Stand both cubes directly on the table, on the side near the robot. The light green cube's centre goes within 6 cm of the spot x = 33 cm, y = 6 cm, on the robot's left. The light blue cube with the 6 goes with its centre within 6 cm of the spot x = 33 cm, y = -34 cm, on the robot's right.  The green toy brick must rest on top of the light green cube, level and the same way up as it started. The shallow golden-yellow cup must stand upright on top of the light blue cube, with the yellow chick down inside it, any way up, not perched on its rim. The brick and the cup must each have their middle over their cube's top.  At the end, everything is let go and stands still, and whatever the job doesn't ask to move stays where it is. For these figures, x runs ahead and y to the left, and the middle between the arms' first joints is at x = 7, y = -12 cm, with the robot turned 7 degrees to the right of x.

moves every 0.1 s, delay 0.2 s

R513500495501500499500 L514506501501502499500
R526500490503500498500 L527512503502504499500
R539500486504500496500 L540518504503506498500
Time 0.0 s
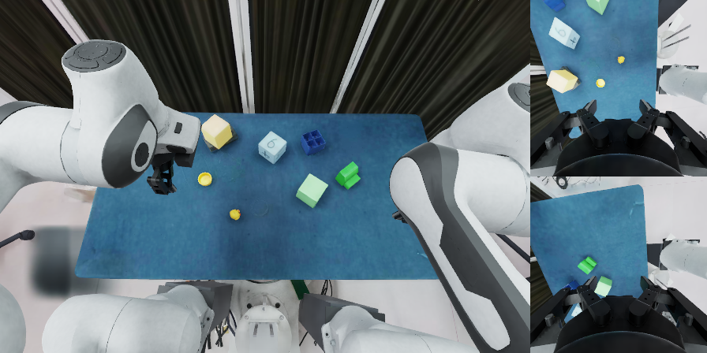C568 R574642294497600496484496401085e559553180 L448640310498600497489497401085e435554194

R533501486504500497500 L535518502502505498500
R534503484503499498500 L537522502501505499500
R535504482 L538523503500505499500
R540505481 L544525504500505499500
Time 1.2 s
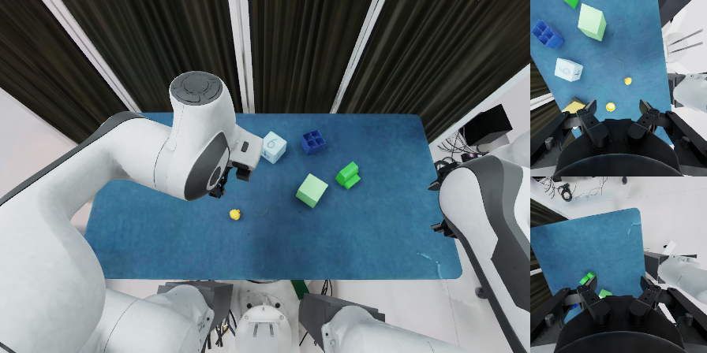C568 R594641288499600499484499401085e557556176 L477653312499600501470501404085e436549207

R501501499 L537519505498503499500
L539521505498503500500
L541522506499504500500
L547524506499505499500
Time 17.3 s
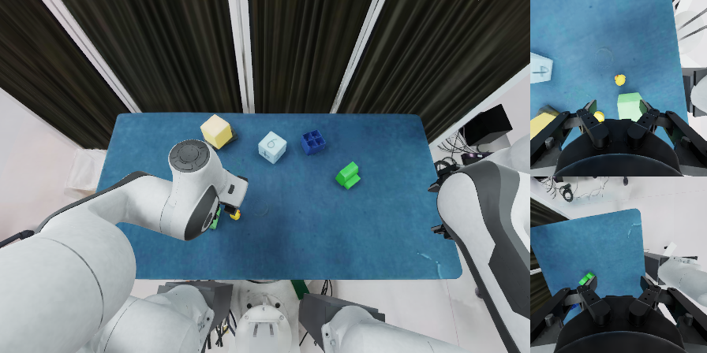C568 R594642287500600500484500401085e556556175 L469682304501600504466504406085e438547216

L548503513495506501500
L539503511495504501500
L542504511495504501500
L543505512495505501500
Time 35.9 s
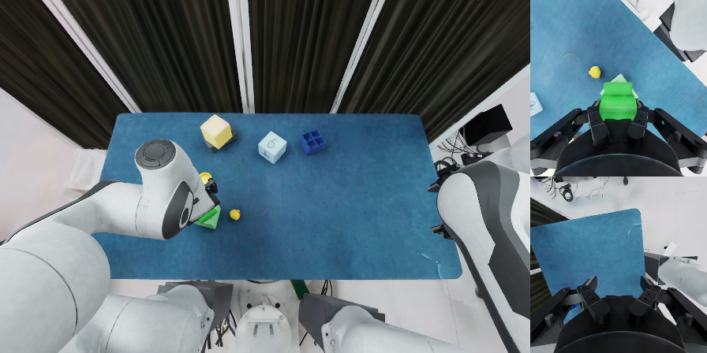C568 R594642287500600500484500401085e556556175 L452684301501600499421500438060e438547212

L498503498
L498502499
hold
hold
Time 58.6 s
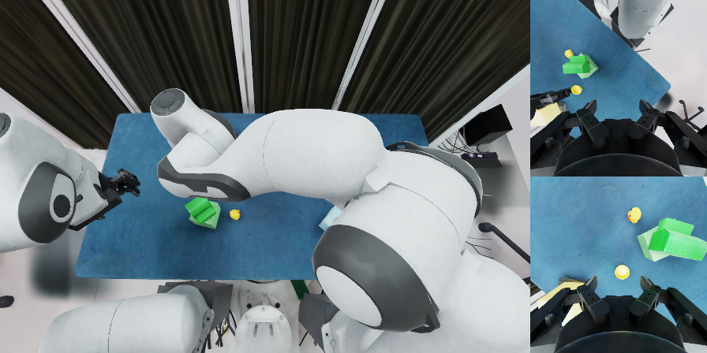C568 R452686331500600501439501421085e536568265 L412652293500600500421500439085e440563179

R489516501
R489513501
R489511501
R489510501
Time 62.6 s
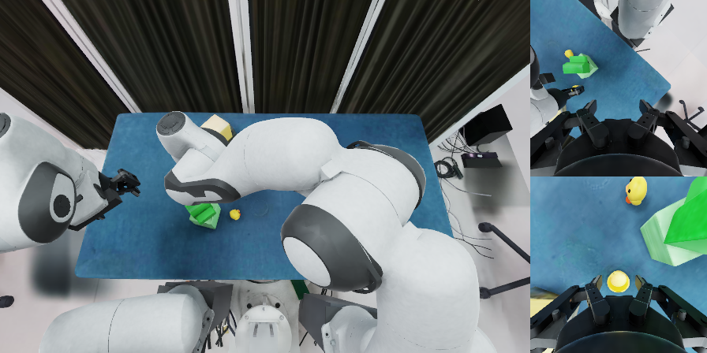C568 R449705330502600498438500422066e529580272 L412652293500600500421500439085e440563179

R494506506502501502500
R495505505
R497505503
R498503501
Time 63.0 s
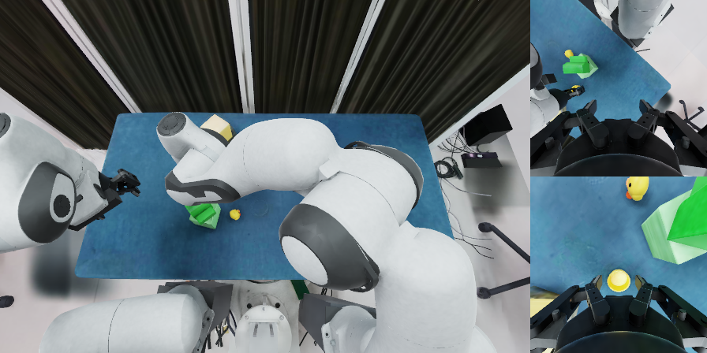C568 R448706331501600499438500422066e529580272 L412652293500600500421500439085e440563179

hold
hold
hold
hold
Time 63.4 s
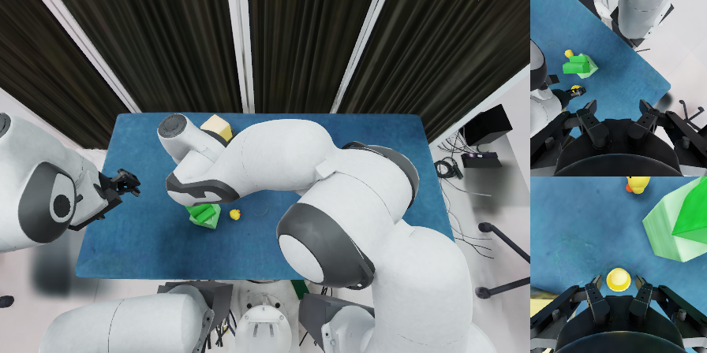C568 R448708331500600500437500422066e528581273 L412652293500600500421500439085e440563179

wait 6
R501499499500500500460
R501499499500500500460
R501499499500500500460
R501499499500500500460
R501499499500500500460
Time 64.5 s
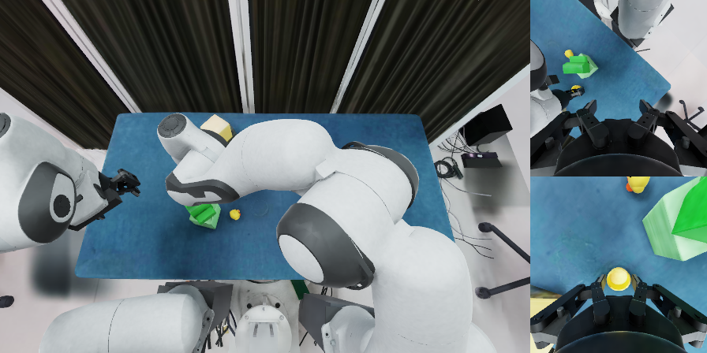C568 R447708332500600500437500422052e528581273 L412652293500600500421500439085e440563179

R501499499500500500460
R501474499500500500460
R501450499
R502452499
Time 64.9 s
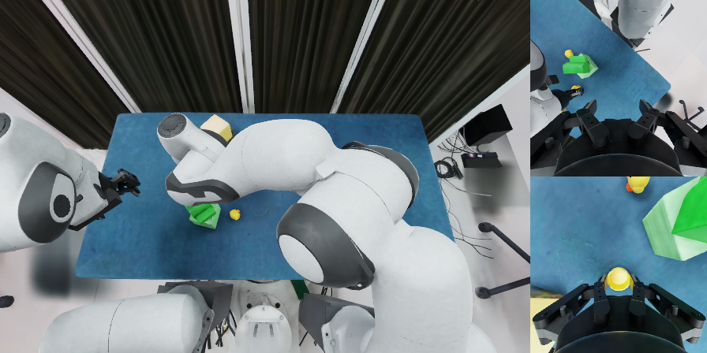C568 R447707332500600500437500422043e528581272 L412652293500600500421500439085e440563179

R503462495
R505479493
R506494491496499499490
R506501490496499499490
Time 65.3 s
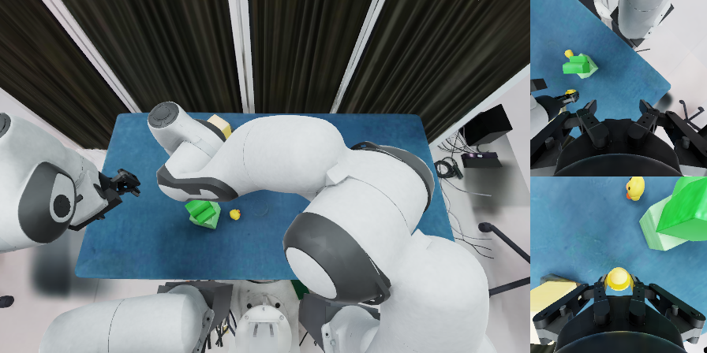C568 R446696334500600503437503422043e530576269 L412652293500600500421500439085e440563179

R505502491496499500490
R503500493497499500490
R502498496
R501497499
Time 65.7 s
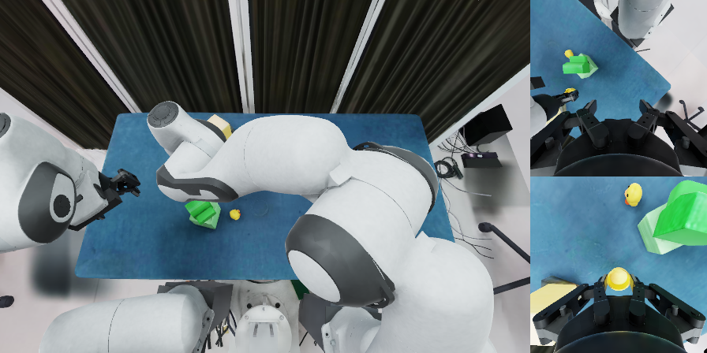C568 R448696332501600501437502422043e530575268 L412652293500600500421500439085e440563179

R500496500
R499497500
hold
hold
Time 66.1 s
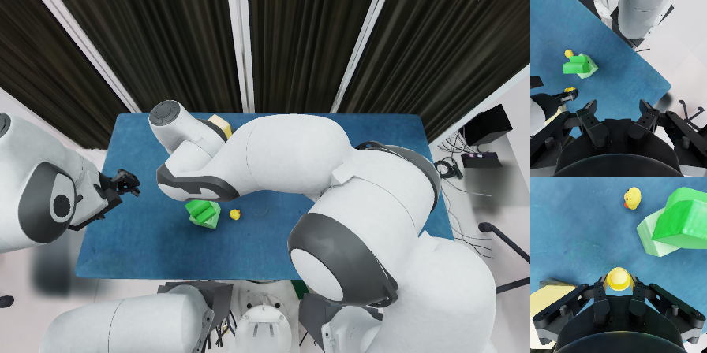C568 R448695331500600500437500422043e531575269 L412652293500600500421500439085e440563179

hold
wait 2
R515484495
R530467490
R543463485
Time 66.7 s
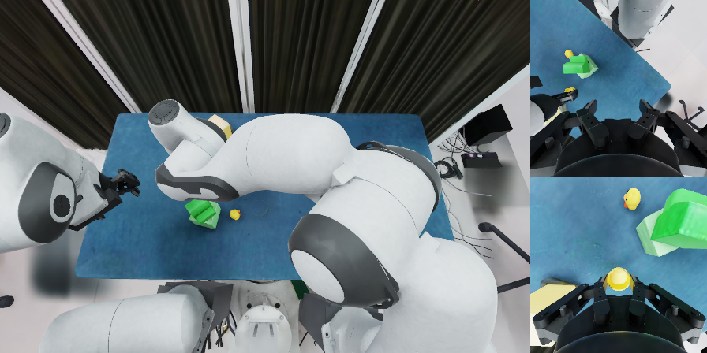C568 R448695331500600500438500422043e531574268 L412652293500600500421500439085e440563179

R551464483
R554471480
R543482481
R541487481
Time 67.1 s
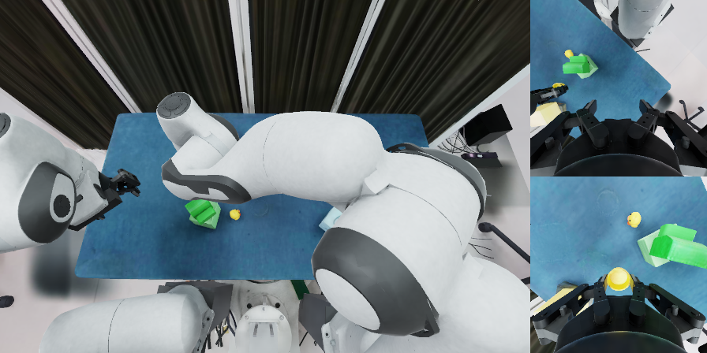C568 R457686329500600499437500422043e537566262 L412652293500600500421500439085e440563179

R539490482
R542490483
R535491487502500503490
R537490487503500503490
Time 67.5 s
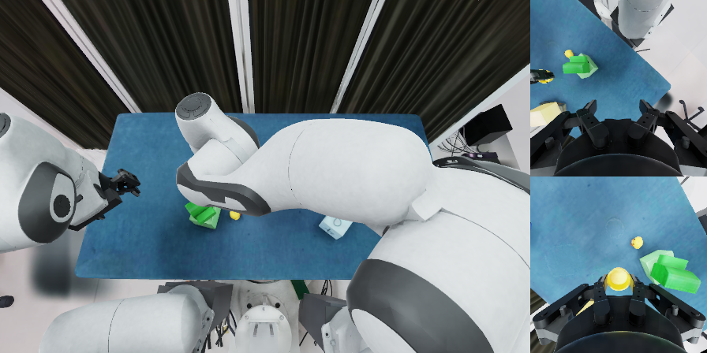C568 R470682323503600498437500422043e543559254 L412652293500600500421500439085e440563179

R538490486503500503490
R542491485503500502490
R535492488503499502490
R536492488504499502490
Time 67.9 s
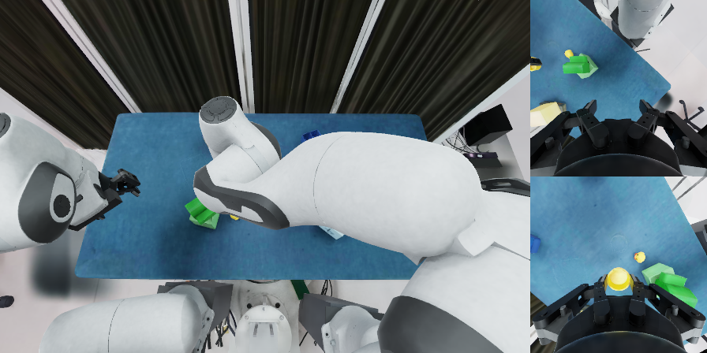C568 R480680320502600497437499422043e547554247 L412652293500600500421500439085e440563179

R537492488504499502490
R541492486504500502490
R535493490504500502490
R537493490504500502490
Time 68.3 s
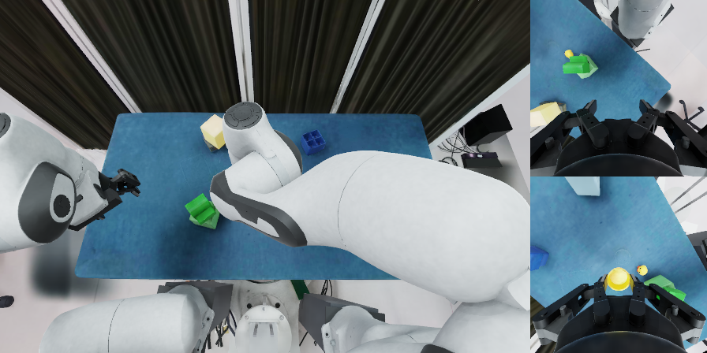C568 R493678315502600496437498422043e551550238 L412652293500600500421500439085e440563179

R540494490504500501490
R544494489504500501490
R537495492505500501490
R538495492505500502490
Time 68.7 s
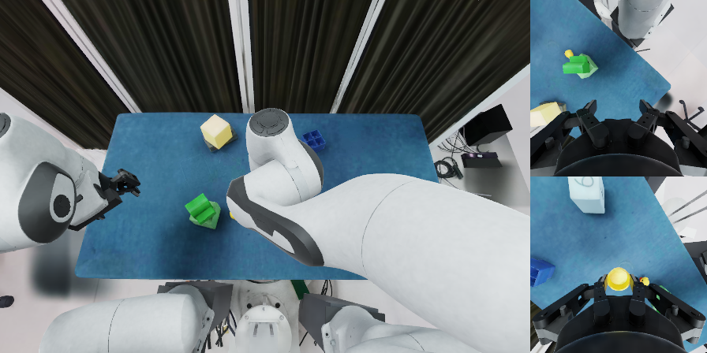C568 R504677310501600496437498422043e553547229 L412652293500600500421500439085e440563179

R539495491505499502490
R543496489504499502490
R536496492505500501490
R538496492505500501490
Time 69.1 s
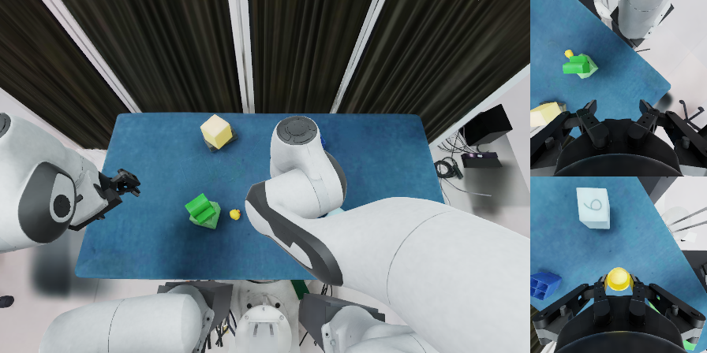C568 R516677306501600496437497422043e555546220 L412652293500600500421500439085e440563179

R539497491505500501490
R543498490504499501490
R536498493504500501490
R537499493505500501490
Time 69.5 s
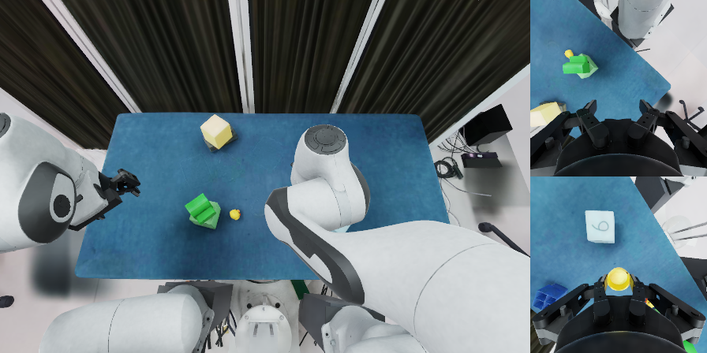C568 R527677301501600496437498422043e557546213 L412652293500600500421500439085e440563179

R538500492505500501490
R543502491505499501490
R536501493505499501490
R535506494505499501490
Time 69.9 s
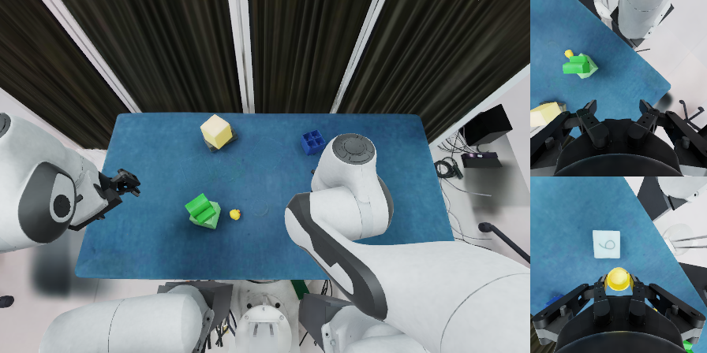C568 R539678297501600496437497422043e558546206 L412652293500600500421500439085e440563179

R531510495505499500490
R530513496504499500490
R527513498504499500490
R524510500504499500490
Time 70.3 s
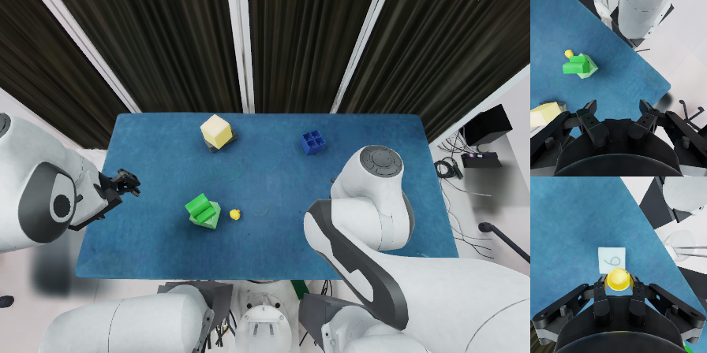C568 R549681293500600497437497422043e559547202 L412652293500600500421500439085e440563179

R517506503504499499490
R511507506504499499490
R506508508504499498490
R505510509503499499490
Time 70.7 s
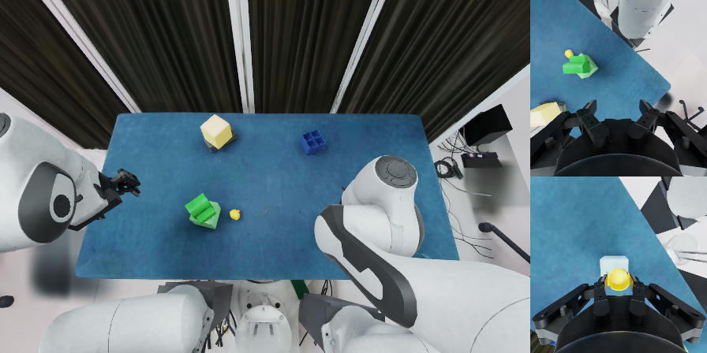C568 R554684291499600497437497423043e560546202 L412652293500600500421500439085e440563179

R504511509503499499490
R503512509
R503512509
R503513509
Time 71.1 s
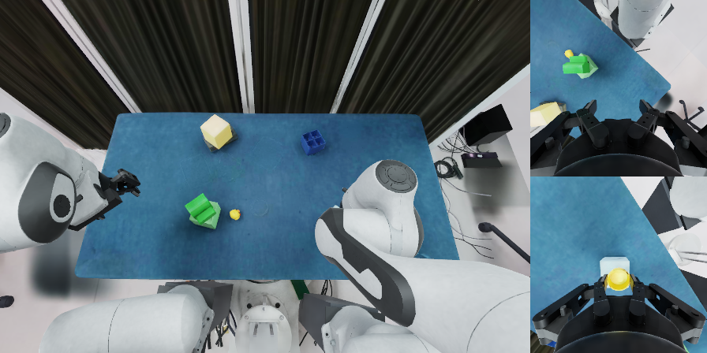C568 R555686291499600498437498423043e560546204 L412652293500600500421500439085e440563179

R503510509
R503507509
R503505510
R503503510
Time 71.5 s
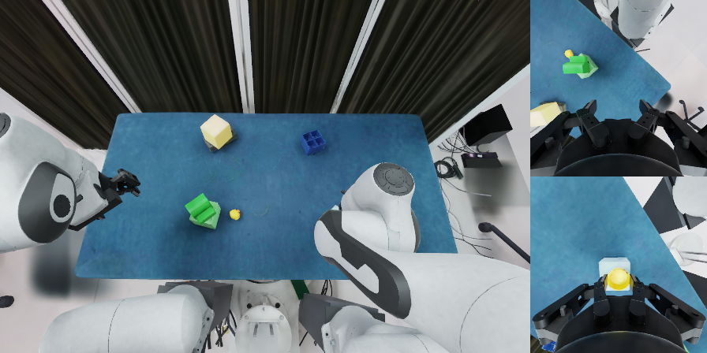C568 R555688290499600498437498423043e560546207 L412652293500600500421500439085e440563179

R503502510
R503502510
R503502508
R502502506
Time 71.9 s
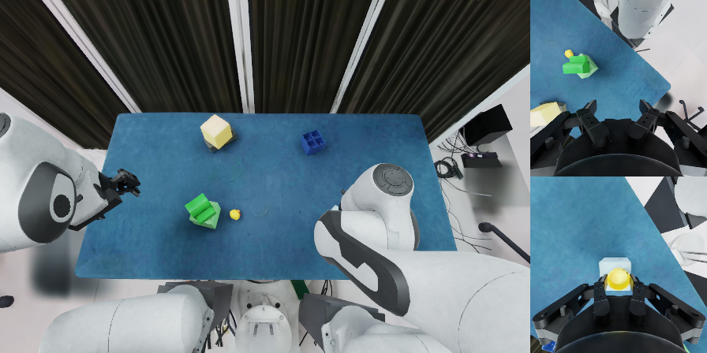C568 R555689291499600499437499422043e560546208 L412652293500600500421500439085e440563179

R501501504
R500500503
R499499503
R499498502
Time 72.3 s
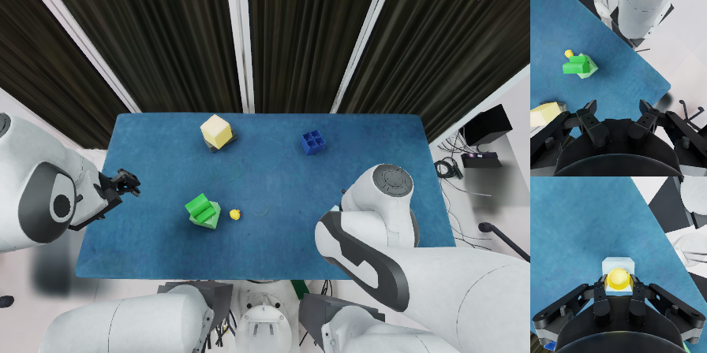C568 R556690292500600500438500422043e560546210 L412652293500600500421500439085e440563179

hold
hold
hold
hold
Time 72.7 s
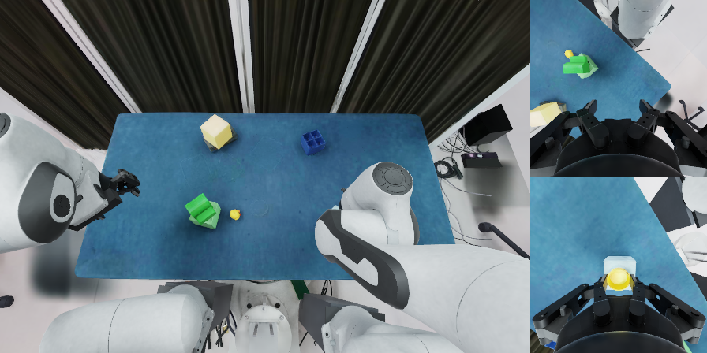C568 R556689293500600501438500422043e560546210 L412652293501600500421500439085e440563179

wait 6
R499500498499500500523
R499500498499500500523
R499499499499500500523
R499499500500500500515
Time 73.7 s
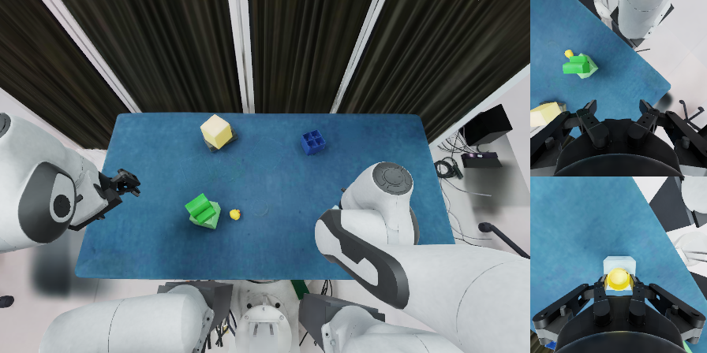C568 R556689293500600500437500422047e560546210 L412652293501600500421500439085e440563179

R499484501500500500506
R499469501
R485467503501497500500
R471469504502494500500
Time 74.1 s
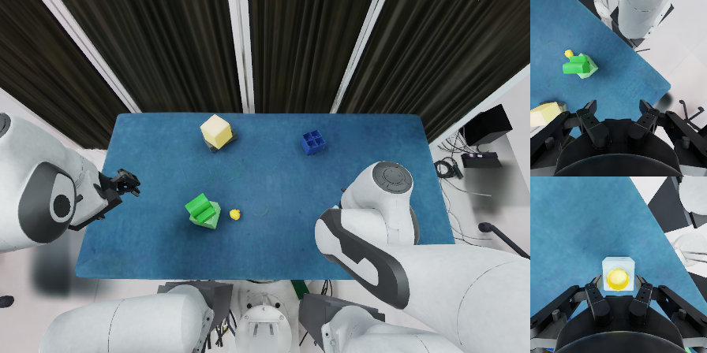C568 R556689292500600499437499422066e560546209 L412652293501600500421500439085e440563179

R458477503502492500500
R463487500501493500500
R460495501500493500500
R457500502500493501500
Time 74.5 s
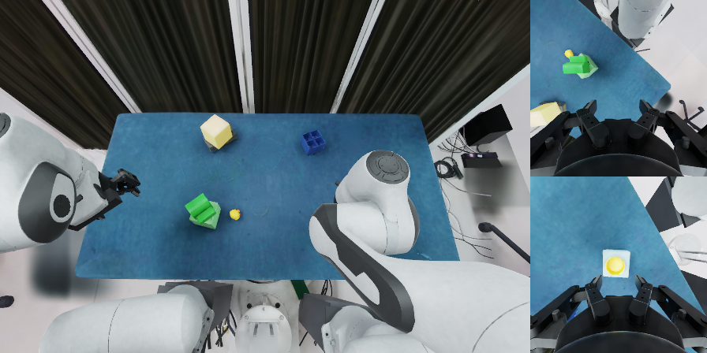C568 R551681294500600499441500420066e560547202 L412652293501600500421500439085e440563179

R451502503500493502500
R457504503499494502500
R455506504499494502500
R453509505499493502500
